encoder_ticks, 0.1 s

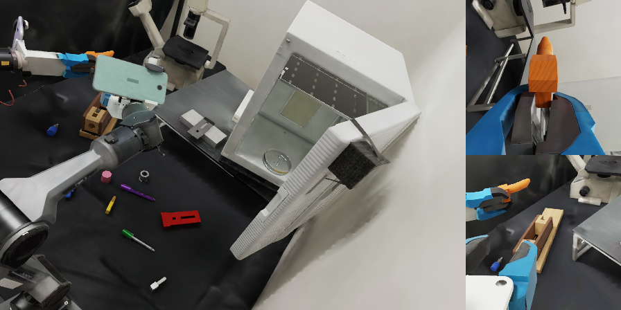R joints -1 73 -72 58 58 75, 373 -71 308, 62 66 -43, 70 -71 -9, 44. L joints -9 76 -47 25 -15 35, 476 117 257, 95 -31 -8, 2 -20 98, 15. Camera -174 -509 867, 74 13 -66, 47 -80 37
2042,2882,1228,2707,2704,2901,44,1943,2915,1514,2335,1876,2444,15

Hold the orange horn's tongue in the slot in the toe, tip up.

2031,2869,1260,2737,2686,3021,45,1956,2909,1559,2463,1741,2237,0
